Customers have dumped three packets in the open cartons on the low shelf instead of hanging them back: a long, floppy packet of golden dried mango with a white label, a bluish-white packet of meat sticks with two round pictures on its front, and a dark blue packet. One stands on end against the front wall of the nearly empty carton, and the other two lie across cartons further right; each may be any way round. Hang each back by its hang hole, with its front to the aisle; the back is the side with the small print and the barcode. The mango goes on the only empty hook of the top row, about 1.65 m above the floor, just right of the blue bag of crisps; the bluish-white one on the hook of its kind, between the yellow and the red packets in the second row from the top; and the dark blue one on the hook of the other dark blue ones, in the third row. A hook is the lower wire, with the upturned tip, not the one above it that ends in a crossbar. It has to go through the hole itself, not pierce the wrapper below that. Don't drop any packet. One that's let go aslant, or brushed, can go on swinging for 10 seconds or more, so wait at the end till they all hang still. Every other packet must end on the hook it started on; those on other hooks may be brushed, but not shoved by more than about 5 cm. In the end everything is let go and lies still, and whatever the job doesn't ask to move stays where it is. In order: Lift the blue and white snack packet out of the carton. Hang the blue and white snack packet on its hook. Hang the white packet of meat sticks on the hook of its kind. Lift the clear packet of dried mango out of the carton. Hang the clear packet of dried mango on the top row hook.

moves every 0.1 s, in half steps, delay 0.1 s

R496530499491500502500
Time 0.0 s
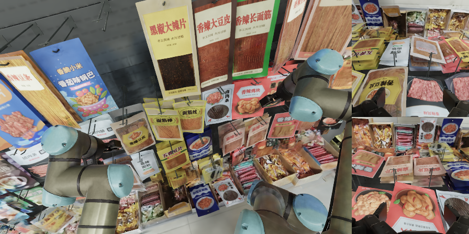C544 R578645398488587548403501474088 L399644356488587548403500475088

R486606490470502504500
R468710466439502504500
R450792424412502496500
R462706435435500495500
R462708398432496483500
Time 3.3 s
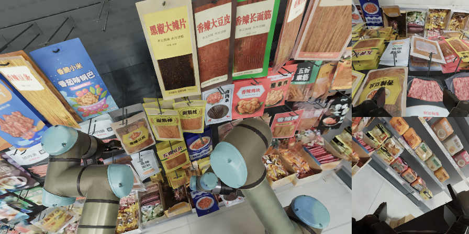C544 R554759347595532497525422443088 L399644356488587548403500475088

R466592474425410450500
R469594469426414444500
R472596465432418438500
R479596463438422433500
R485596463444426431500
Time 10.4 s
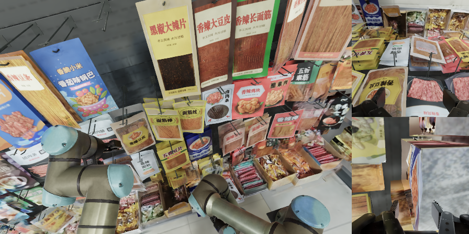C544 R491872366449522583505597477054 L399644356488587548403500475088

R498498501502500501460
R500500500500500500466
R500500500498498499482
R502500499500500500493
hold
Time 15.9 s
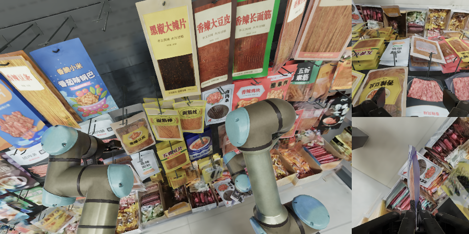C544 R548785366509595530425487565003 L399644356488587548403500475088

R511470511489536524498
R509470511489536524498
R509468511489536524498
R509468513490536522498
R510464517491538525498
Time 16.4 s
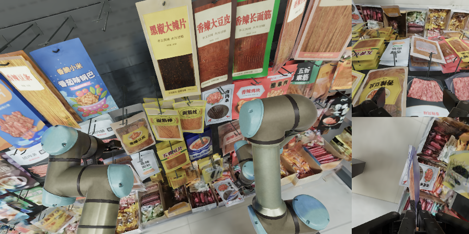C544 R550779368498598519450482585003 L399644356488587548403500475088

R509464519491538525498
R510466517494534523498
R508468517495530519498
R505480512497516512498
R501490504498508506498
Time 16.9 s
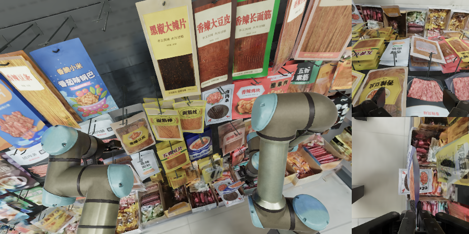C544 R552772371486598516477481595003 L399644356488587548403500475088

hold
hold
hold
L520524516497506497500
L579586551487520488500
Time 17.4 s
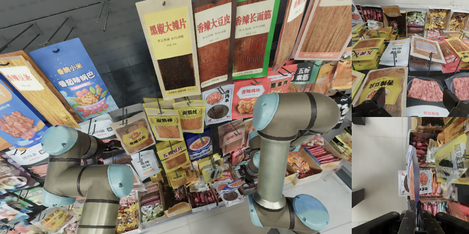C544 R552771371484598516478481596003 L399644356488587548403500475088

L660674584473538478500
L632642563476530483500
L668682544470538479500
L703718508461546475500
L682700503465542478500
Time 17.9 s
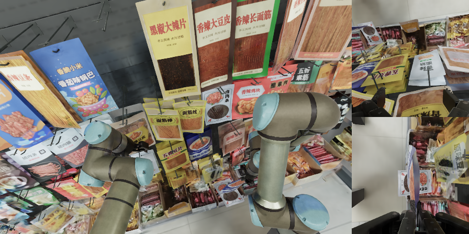C544 R552771372484598516479481596003 L429675369510594532401511498088

L669684458464538480500
L656676425464536480500
L636660428467532483500
L593612428475522487500
L556566447483514493500
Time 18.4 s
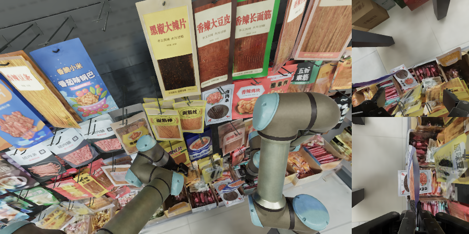C544 R552771372484598516479481596003 L465716358531595500407530521088

L546558453485512494500
L512514487
L500502500
hold
hold
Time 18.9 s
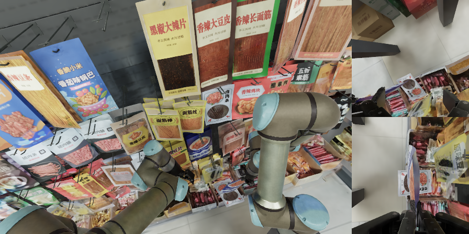C544 R552771372484598516479481596003 L471724352533594491409534524088

hold
L501502502
L506506508502504499500
L516510519505506497500
L526516528509510496500
L534524536512512495500
L540530542514516494500
L545538546517518492500
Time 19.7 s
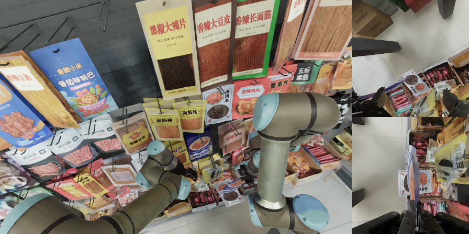C544 R552771372484598516479481596003 L476728357535593495412535531088

L555542548521520491500
L559548549523522492500
L561552548523524492500
L561556548525526490500
L566560545528528489500
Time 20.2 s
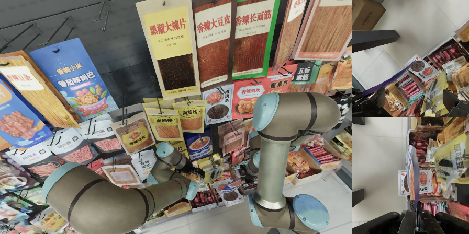C544 R552771372484598516479481596003 L488738368541591504421534551088

L566564539528528489500
L566566531527528491500
L563564526530528490500
L561564519532528490500
L555564511532528490500
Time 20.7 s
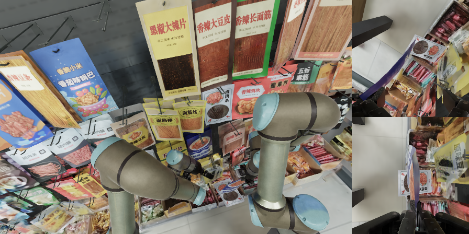C544 R552771372484598516479481596003 L501750376549586513435527571088

L551564504532528490500
L545562496532528490500
L541558488532526490500
L536552483531524492500
L529548479529522492500
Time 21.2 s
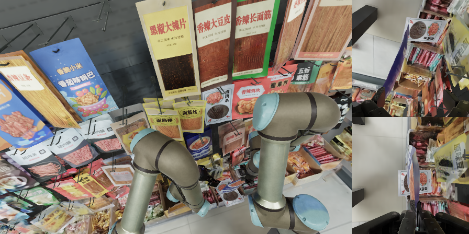C544 R552771372484598516479481596003 L513765376561576522456509589088

L523544475527522493500
L518540472527520493500
L514534471525518492500
L508530471522516494500
L506526472518514495500
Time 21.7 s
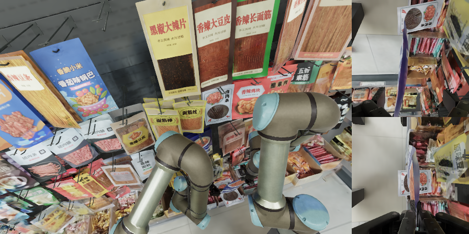C544 R552771372484598516479481596003 L518774371569567528470491595088

L505520474516512496500
L502514478514510495500
L500510484511508497500
L501506490507504498500
L502504494
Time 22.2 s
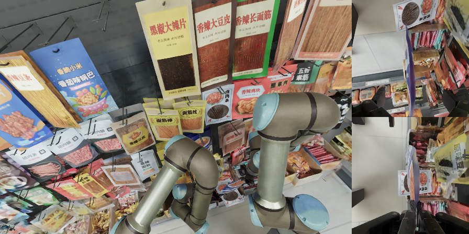C544 R552771372484598516479481596003 L518778366573561529478482596088

hold
hold
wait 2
L526522511
L576564531
L600582538
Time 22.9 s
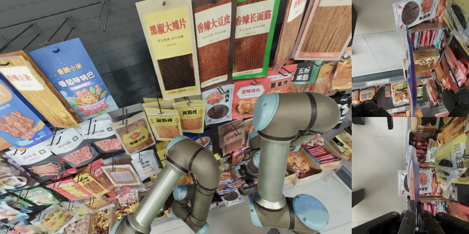C544 R552771372484598516479481596003 L521780367574561529478481596088

L568556525
L519518507
hold
hold
hold
L500498500500500500460
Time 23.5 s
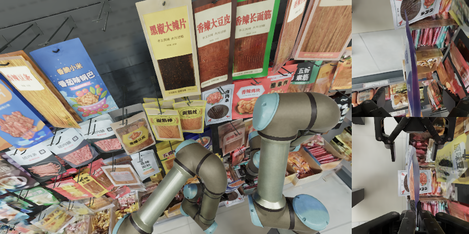C544 R552771372484598516479481596003 L531789371574561529478481596088

L500498500500500500460
L500498500500500500460
L502498501500500500460
L502498501500500500460
L500498500500500500460
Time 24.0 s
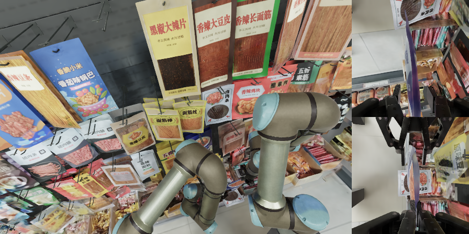C544 R552771372484598516479481596003 L531789371574561529478481596037

L500498500500500500471
L500498500500500500486
L502498501500500500490
L502498501500500500491
L500500500500500500491
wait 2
R500500500500500500540
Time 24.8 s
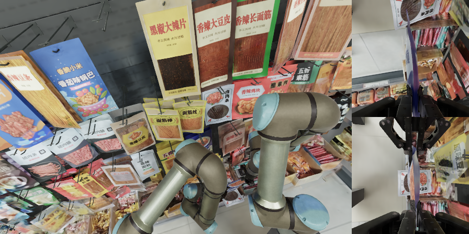C544 R552771372484598516479481596003 L531789371573561529478481596009

R500500500500500500540
R500500500500500500540
R500500500500500500538
R505468495500500500525
R511436491501498498512
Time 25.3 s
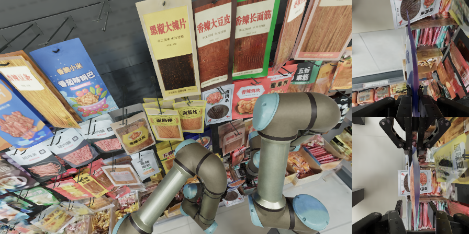C544 R552771372484598516478481596048 L531789371574561529478481596009

R511402489502498499500
R507396490506498500500
R485404508518494503500
R466422526530490504500
R449434536538486506500
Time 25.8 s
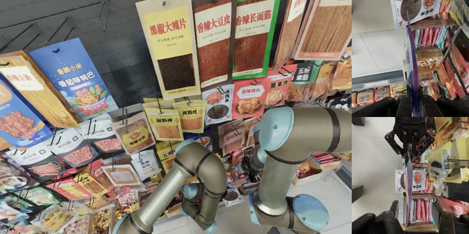C544 R553751371484596522476474594055 L531789371574561529478481596009

R447436533539486509500
R444434530537484508500
R444434528537484508500
R445434526538484506500
R447432527537486508500
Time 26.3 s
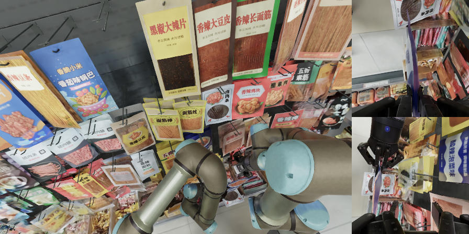C544 R541736379475585547468447579055 L531789370574561529478481596009

R445432526537484508500
R447432527537484508500
R449432527538484506500
R452430530538486506500
R451428528537486508500
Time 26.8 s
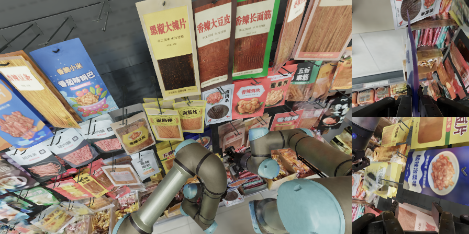C544 R529720385463566566463425555055 L531789370574561529478481596009

R452426530537486508500
R454434523533486507500
R459440522530488504500
R475464514518492503500
R488484505508496502500
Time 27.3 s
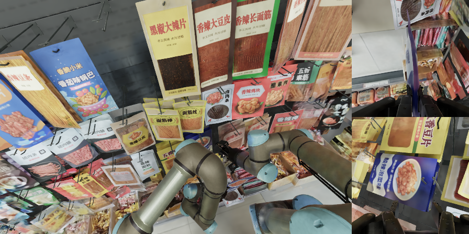C544 R520707390454546576463412531055 L531789370574561529478481596009

hold
hold
hold
L482478505500492492491
L464458511498484485491
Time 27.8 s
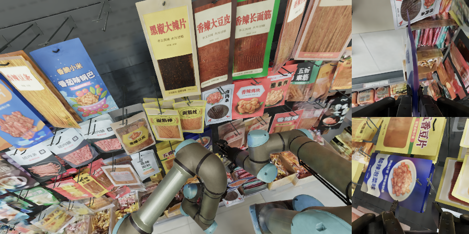C544 R518704391452543576464411528055 L531789371574561529477481596009

L441436517498476477491
L434430521497474474491
L430422522498472470491
L428424521496472470491
L426426519496472470491
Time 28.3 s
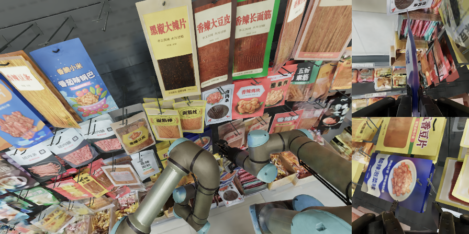C544 R518704391452543576464411528055 L518774375577547542458489590009

L424426520495472472491
L426428519495472472491
L426430521496472470491
L436436520497474472491
L442446515496476476491
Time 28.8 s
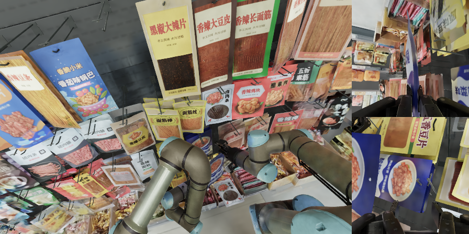C544 R518704391452543576464411528055 L501758379576531558438504579009

L469470508497486487491
L486484505500494494491
L499496502
hold
hold
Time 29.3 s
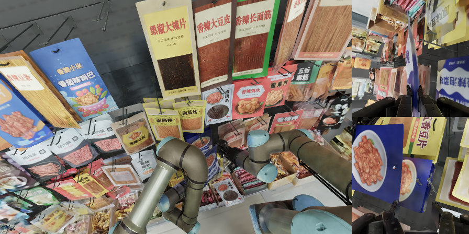C544 R518704391452543576464411528055 L496754380573526563433510573009

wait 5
L499478520
L495456540
L493438556
L493440556
L496462536
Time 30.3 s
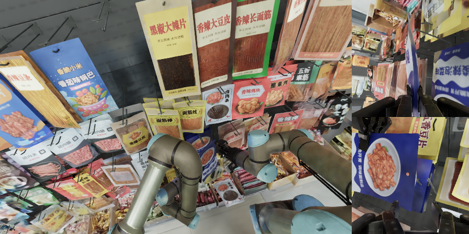C544 R518704391452543576464411528055 L495746387573526563433510573009

L498482516
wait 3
L496502505
L495500511
L491502516
L493502517
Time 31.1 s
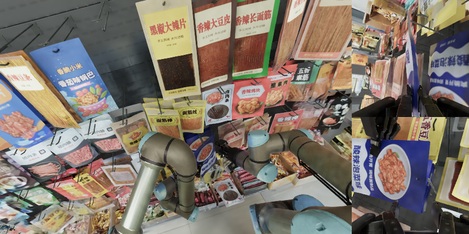C544 R518704391452543576464411528055 L494743392573526563433510573009

L493504517
L495506517
L495508517501498502491
L496508513
L496506513
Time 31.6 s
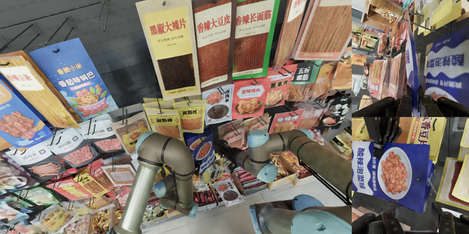C544 R518704391452543576464411528055 L493743395572526564432509573009

L497506512503500503491
L495504511
L495504509503498503491
L495504509
L495504509503498503491
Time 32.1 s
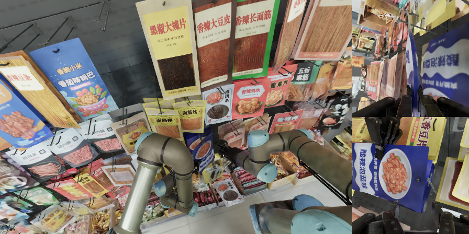C544 R518704391452543576464411528055 L492744398571526565432507573009

L498504508
L496504507
L498504508
L496504505501498502491
L498502506
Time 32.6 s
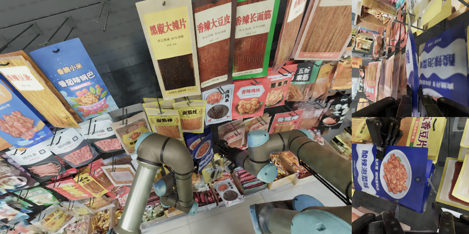C544 R518704391452543576464411528055 L491745399571526566431505572009

L496502505
L498500506501500502491
L498500508
L498500508503500503491
L496500507
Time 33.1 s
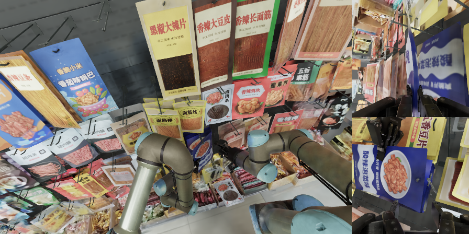C544 R518704391452543576464411528055 L491745400570527566431503572009

L496500505504498501491
L496500505
L498500506
L499500504
hold
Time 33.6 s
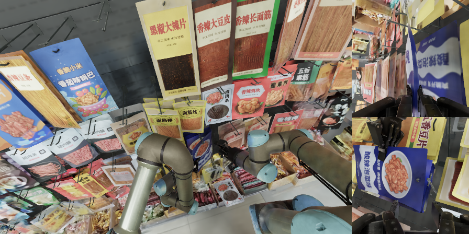C544 R518704391452543576464411528055 L490745401569526568430501571009

hold
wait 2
L499500502501500502519
L499498502501500502519
L500498500499500502519
L500498500500500500508
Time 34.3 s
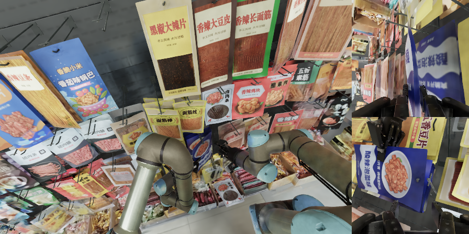C544 R518704391452543576464411528055 L490745402569526568430500571020

hold
hold
hold
L472504488
L420504466
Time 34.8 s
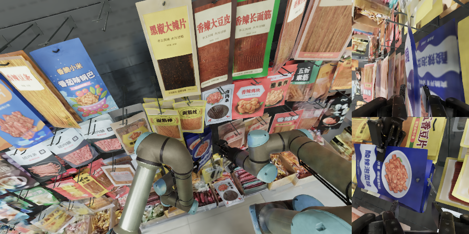C544 R518704391452543576464411528055 L490745402569526568430500571028

L396502455
L430500468
L480500490
hold
hold
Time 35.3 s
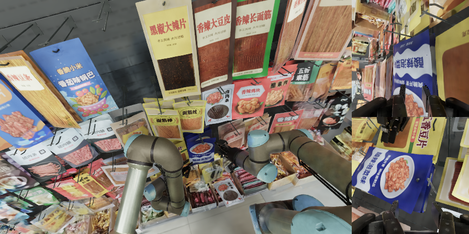C544 R518704391452543576464411528055 L477745396569526568430500571028

hold
hold
L503488482
L503476466
L506464450500500500526
